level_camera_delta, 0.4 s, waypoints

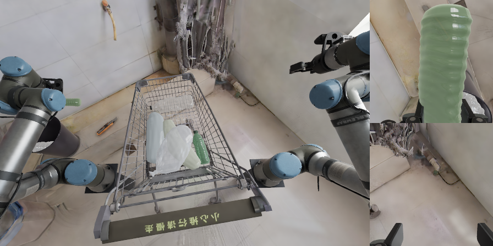R 508 587 536, 0 87 49, 100 0 0, 87. L -677 718 466, -24 96 12, 20 17 -97, 44. Camera 1429, -2 90 44, 100 2 0

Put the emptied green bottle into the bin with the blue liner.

R500500500500500500501 L464503503502469494460
